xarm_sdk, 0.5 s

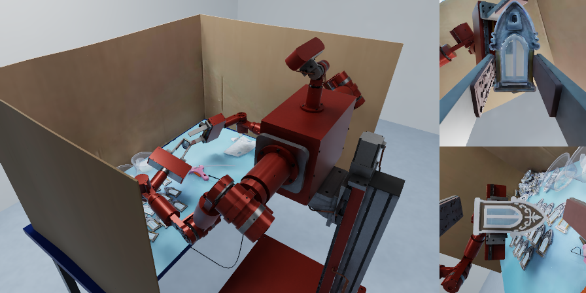R 536 -50 171, 30 95 -7, 45 -21 -87, 94. L 520 -3 173, 22 -97 12, 88 25 40, 34. Camera -256 804 924, 49 -67 -56, -81 -59 0
right.set_servo_cartesian([535.8, -50.3, 170.6, -94.7, -29.5, -15.3])
right.set_gripper_position(850)
left.set_servo_cartesian([520.1, -3.0, 172.5, 73.2, 65.2, -2.7])
left.set_gripper_position(310)

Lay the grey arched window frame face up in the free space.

right.set_servo_cartesian([530.2, -33.9, 164.1, -95.7, -30.3, -14.8])
left.set_servo_cartesian([520.5, -2.8, 171.5, 74.0, 65.3, -2.2])
left.set_gripper_position(211)
